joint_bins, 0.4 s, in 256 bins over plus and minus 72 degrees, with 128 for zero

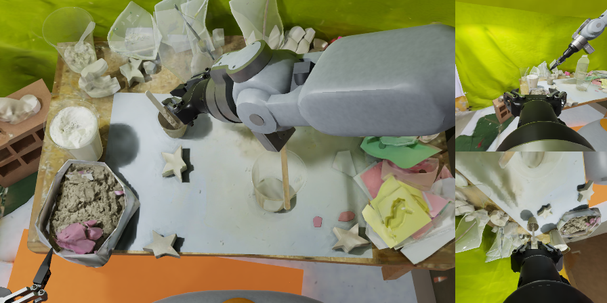R joints 43 75 -104 97 -61 10 -11, 535 102 134, 39 50 -77, -79 61 0, 20. L joints 122 -81 -65 -124 -26 -2 37, 304 320 135, 93 -26 -25, -27 -96 0, 102. Camera 101 16 961, 38 -1 -93, -2 -100 0

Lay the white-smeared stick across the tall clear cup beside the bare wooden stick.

124 127 132 123 122 132 132 53 128 128 128 128 128 128 128 255
